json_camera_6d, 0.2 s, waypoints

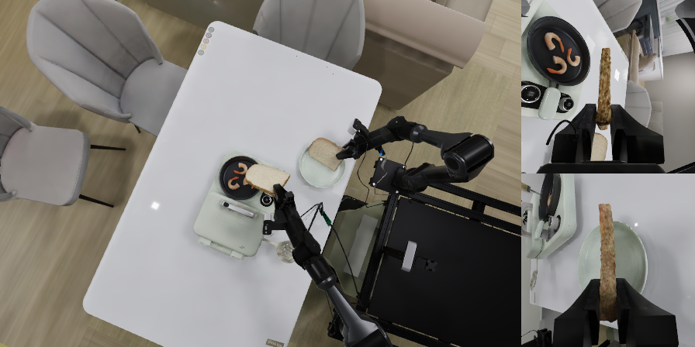R 300 -73 1084, -71 35 61, 38 -54 75, 12. L 51 56 917, -34 -72 60, 9 -66 -75, 14. Camera 1137, 0 -12 -99
{"right": {"position": [0.300, -0.073, 1.084], "rotation": [-0.589, -0.767, -0.256, 0.379, -0.542, 0.751], "gripper": 0.012}, "left": {"position": [0.051, 0.056, 0.917], "rotation": [-0.935, 0.205, -0.288, 0.087, -0.657, -0.748], "gripper": 0.014}}

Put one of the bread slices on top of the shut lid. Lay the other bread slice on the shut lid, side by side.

{"right": {"position": [0.300, -0.073, 1.083], "rotation": [-0.589, -0.766, -0.257, 0.378, -0.542, 0.750], "gripper": 0.009}, "left": {"position": [0.023, 0.068, 0.919], "rotation": [-0.948, 0.225, -0.226, 0.019, -0.667, -0.745], "gripper": 0.012}}
